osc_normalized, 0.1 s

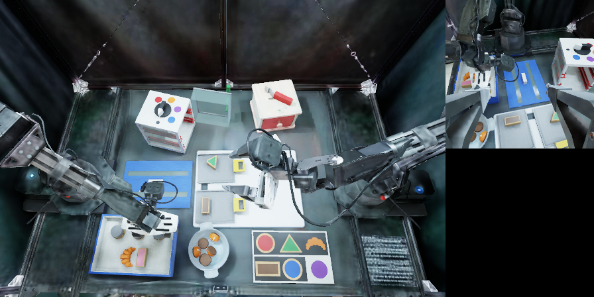R -54 -23 328, 17 86 -48, 98 -19 0, 61. L -151 196 54, 1 1 -100, 3 100 1, 51. Camera -255 -14 878, 42 1 -91, 1 -100 -1

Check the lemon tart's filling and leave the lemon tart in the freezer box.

[0.000, 0.000, 0.000, 0.000, 0.000, 0.000, -0.99, -0.003, 0.000, -0.034, 0.000, 0.000, 0.000, -0.66]
